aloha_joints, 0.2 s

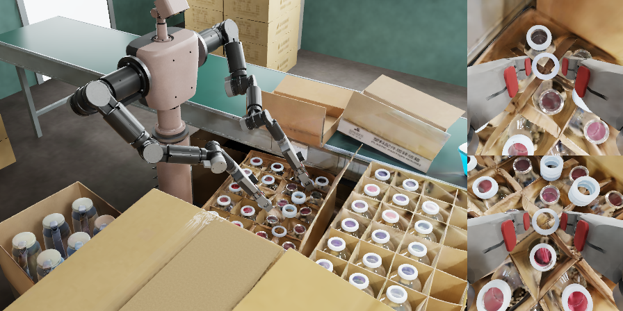R joints -55 106 -147 42 -152 41 -11, 468 54 21, 30 48 -82, 83 -56 -2, 72. L joints -123 -113 150 -36 12 78 -105, 556 293 16, 38 33 -87, 64 -76 -1, 73. Camera 1226 -1293 1319, -47 68 -56, 83 56 0
[-2.144, -1.978, 2.617, -0.627, 0.216, 1.365, -1.830, 0.69, -0.967, 1.848, -2.567, 0.727, -2.649, 0.714, -0.186, 0.68]

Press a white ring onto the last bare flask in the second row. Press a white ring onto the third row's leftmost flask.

[-2.140, -1.999, 2.569, -0.609, 0.260, 1.359, -1.812, 0.51, -0.962, 1.841, -2.587, 0.722, -2.632, 0.703, -0.181, 0.51]
